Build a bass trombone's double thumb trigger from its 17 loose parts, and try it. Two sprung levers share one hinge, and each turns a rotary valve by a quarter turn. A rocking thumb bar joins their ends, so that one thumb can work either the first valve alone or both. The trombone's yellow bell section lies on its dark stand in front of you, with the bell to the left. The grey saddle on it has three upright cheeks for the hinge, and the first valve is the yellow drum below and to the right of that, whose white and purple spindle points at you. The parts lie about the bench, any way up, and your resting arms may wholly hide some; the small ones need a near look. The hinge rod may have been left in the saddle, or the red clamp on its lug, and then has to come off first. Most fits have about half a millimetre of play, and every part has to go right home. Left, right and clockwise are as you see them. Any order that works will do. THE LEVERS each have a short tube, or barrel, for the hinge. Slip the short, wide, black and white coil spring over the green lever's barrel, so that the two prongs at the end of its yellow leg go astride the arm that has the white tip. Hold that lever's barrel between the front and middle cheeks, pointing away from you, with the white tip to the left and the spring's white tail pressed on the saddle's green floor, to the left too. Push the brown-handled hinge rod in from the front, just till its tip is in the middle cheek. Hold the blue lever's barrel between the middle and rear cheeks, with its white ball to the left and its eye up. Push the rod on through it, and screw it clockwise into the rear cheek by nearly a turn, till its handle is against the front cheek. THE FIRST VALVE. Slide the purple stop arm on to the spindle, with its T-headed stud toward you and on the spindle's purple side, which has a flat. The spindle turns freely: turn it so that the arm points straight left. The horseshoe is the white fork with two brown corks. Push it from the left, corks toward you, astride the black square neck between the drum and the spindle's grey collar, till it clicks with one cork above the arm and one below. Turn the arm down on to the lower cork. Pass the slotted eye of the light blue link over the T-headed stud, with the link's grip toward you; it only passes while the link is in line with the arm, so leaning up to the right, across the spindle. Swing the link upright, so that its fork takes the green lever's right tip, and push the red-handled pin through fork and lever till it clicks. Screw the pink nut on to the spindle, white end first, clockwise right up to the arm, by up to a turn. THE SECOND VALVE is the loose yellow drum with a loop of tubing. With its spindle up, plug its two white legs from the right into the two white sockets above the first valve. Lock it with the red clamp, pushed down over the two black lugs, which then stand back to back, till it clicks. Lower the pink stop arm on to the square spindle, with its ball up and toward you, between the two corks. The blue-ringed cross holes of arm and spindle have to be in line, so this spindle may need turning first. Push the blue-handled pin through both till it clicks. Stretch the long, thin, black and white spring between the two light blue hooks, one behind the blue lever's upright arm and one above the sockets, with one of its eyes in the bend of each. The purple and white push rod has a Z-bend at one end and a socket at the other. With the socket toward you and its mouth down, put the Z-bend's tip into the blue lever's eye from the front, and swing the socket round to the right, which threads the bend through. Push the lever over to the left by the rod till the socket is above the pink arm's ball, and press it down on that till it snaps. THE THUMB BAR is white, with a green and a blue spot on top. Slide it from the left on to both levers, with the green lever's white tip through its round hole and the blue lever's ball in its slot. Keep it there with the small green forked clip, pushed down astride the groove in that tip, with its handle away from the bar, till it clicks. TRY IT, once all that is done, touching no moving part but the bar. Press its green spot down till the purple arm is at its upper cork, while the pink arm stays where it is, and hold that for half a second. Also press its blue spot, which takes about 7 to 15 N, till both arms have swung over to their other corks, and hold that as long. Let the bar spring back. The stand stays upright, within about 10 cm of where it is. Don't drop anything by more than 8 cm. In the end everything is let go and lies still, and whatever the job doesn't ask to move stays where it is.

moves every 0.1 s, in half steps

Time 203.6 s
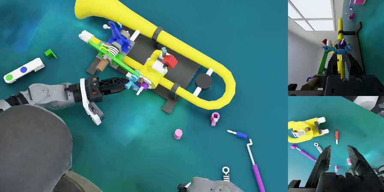C569 R525717269496600501406496533040e532653232 L490717341598498521503600498018e412697309

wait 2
R500514500
R500526500
R500530500
R500520500
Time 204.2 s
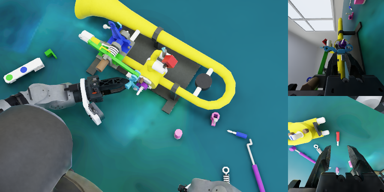C569 R525720268497600500406497535040e532653233 L490717341598498521503600498018e412697309

R499516498
R498514501
R498514501
R498514501
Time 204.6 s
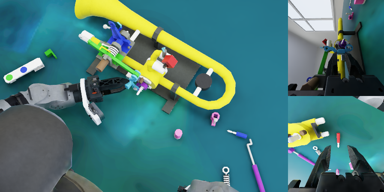C569 R525723268497600500406497535040e533652235 L490717341598498521503600498018e412697309

R498514501
R498514501
R498514501
R496508500
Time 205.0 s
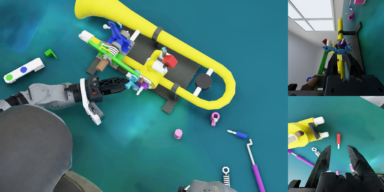C569 R526725268498600500406498534040e533650237 L490717341598498521503600498018e412697309

R497504499
R496502500
hold
hold
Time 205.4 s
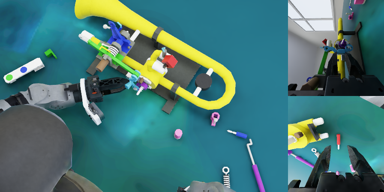C569 R525726268497600500406497535040e533650237 L490717341598498521503600498018e412697309

hold
hold
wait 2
R499516498504500498486
R498518501499500498486
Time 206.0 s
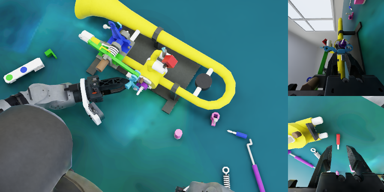C569 R525726269498600503406497534031e533651237 L490717341598498521503600498018e412697309

R499532498496500497492
R492542484491500500500
R494552465486500498500
R503538483492498497500
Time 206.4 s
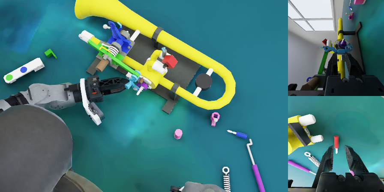C569 R524733270498600502406497533027e534661236 L490717341598498521503600498018e412697309

R504532491
R504520491
R503510492
R503502496499500498473
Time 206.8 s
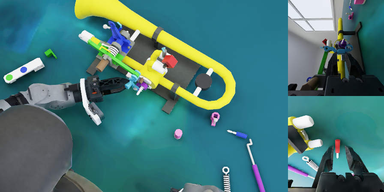C569 R524736269498600500406498533020e534665235 L490717341598498521503600498018e412697309

R502500499499500498473
R502500499499502498488
R499500498499500498491
R497500499501500502491
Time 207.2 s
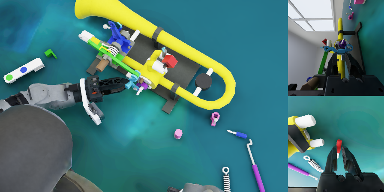C569 R525736269500600500406500533010e534664236 L490717341598498521503600498018e412697309

R496500500499500503491
R499478498
R499456498
R496438502
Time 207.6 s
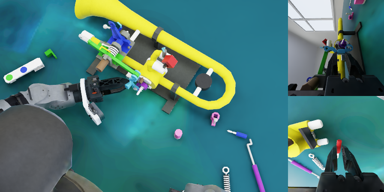C569 R526732267501600497406502533010e534659236 L490717341598498521503600498018e412697309

R492436511
R491458513506500504491
R490478525511500504491
R493490526513502503491e499496503
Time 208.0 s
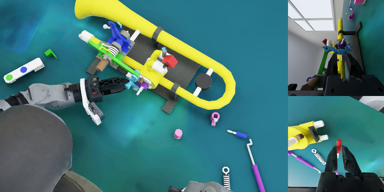C569 R524726266499600497406500534010e533650238 L490717341598498521503600498018e412697309

R502492513e499486512
R504492521507498496491
R504492530513498498491
R501496511
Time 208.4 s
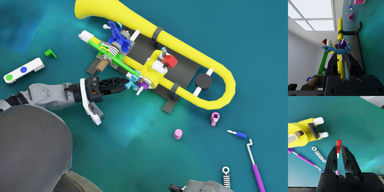C569 R525725268500600500406500534010e533649238 L490717341598498521503600498018e412697309

hold
hold
hold
hold
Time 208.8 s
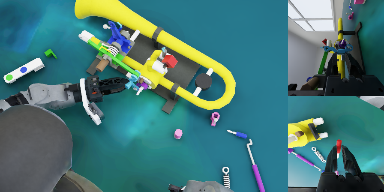C569 R525725268499600500406499533010e533649238 L490717341598498521503600498018e412697309

hold
hold
hold
R489490501507504514491
R478480500516506528491
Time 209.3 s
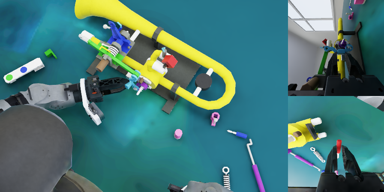C569 R523724269494600504407493535010e532651236 L490717341598498521503600498018e412697309

R470474506520506535491
R469470513520502535491
R462468530520504535491
R455468545521506538491
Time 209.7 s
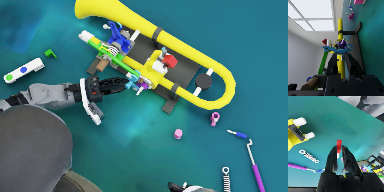C569 R517719272474595517412469536010e531657229 L490717341598498521503600498018e412697309

R446468558521508538491
R444472562519508538491
R454480550513508530491
R455482549512508528491
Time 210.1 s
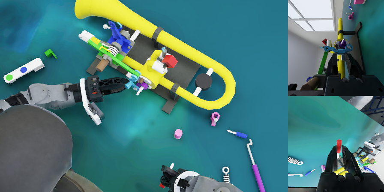C569 R510715282458586528420450534010e533655233 L490717341598498521503600498018e412697309

R452482555513510531491
R452480560513510531491
R449486555509510531491
R445496547501510533491
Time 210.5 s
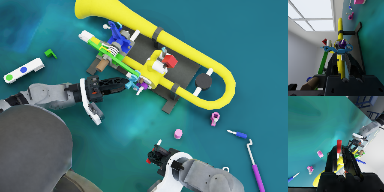C569 R502711296446574540430434529010e535658239 L490717341598498521503600498018e412697309

R451496549500506527491
R469496531500504518491
R470492538502504517491
R468488552506504517491
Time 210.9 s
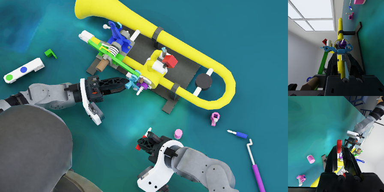C569 R495710304439567543439426529010e536669244 L490717341598498521503600498018e412697309

R456480569508504521491
R472488543503504514491
R473488545504504513491
R467486555507504514491
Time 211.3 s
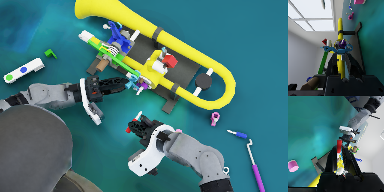C569 R490708313435560547446420527010e535676251 L490717341598498521503600498018e412697309

R462480566509502518491
R471486557506504513491
R478490549504504509491
R480490541506502508491
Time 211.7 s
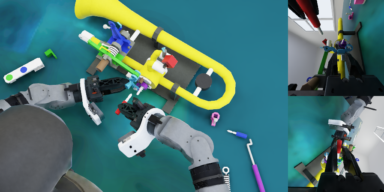C569 R484707323431552550454415525010e532682259 L490717341598498521503600498018e412697309

R485490532505500506491
R494492528506500504491
R498490523
R501490520
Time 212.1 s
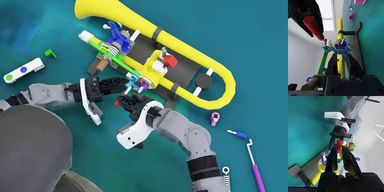C569 R484708328431551552455414525010e531683263 L490717341598498521503600498018e412697309

R502490517
R499490516
R499490516
R498488514
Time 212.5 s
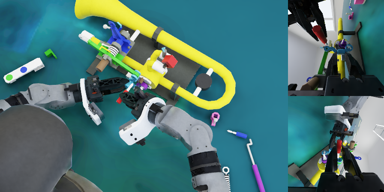C569 R485708330431551552455414525010e531683265 L490717341598498521503600498018e412697309

R497488513
R496486509504498503491
R494486505504496503491
R494484505505496502491
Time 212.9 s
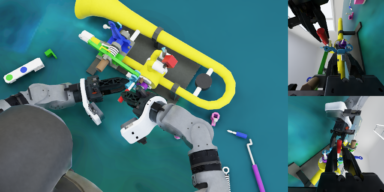C569 R486709331431551552455414526010e530683266 L490717341598498521503600498018e412697309

R491482504506496504491
R491482504505498502491
R493486504
R496490502
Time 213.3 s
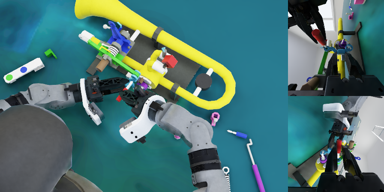C569 R485708331431550551455414524010e530683266 L490717341598498521503600498018e412697309

R499492503
R498496501
hold
hold
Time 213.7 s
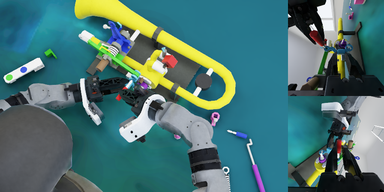C569 R485707331430550552456413523010e530683266 L490717341598498521503600498018e412697309

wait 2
R502500499495496503491
R502500499491492504491
R502502499493494504491
R503506496495498503491
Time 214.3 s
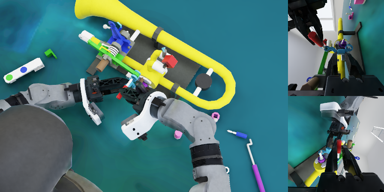C569 R485706332428549549457413524010e530682268 L490717341598498521503600498018e412697309

R501506497
R501504497
R501504497
R501504497
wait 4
R502502499
R501504497497498499491
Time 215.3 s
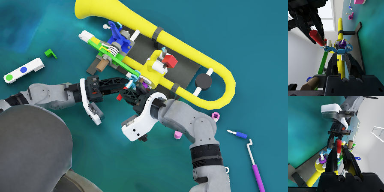C569 R485707331428550548457413525010e530682268 L490717341598498521503600498018e412697309

R503504501
R505502506
R504498507
R502498508
